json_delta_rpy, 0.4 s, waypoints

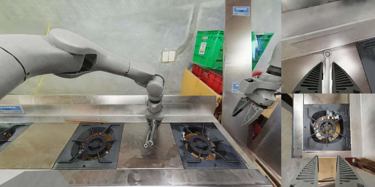R 205 -471 158, 0 14 -99, 100 0 0, 59. L 291 -58 14, 20 -5 -98, -25 -97 0, 29. Base. Camera -222 23 553, 86 0 -50, 0 -100 0

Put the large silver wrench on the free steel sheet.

{"right": {"position": {"x": 0.1, "y": 0.0, "z": -0.1}, "rotation": {"roll": 0.0, "pitch": 0.0, "yaw": -0.1}, "grip": 0.50}, "left": {"position": {"x": -1.2, "y": -0.1, "z": 0.4}, "grip": 0.00}, "base": {"forward": -0.2, "left": 0.1, "turn_left": 0.0}}
